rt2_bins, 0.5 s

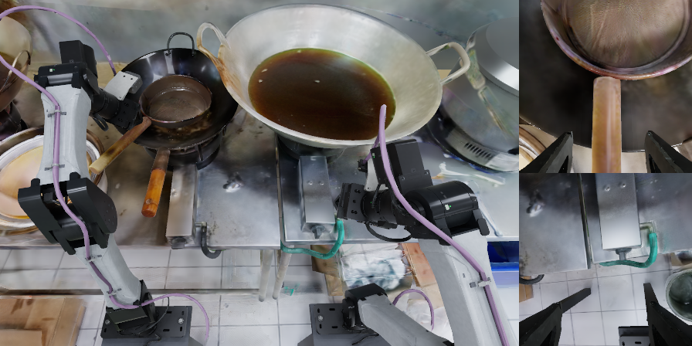R 176 -210 300, 46 15 -87, -12 -96 -23, 56. L 448 314 286, 50 -15 -85, -39 -92 -6, 48. Camera -117 4 856, 56 -3 -83, -2 -100 3

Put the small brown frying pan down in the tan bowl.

0 128 128 128 128 128 128 96 147 125 94 126 128 128 90
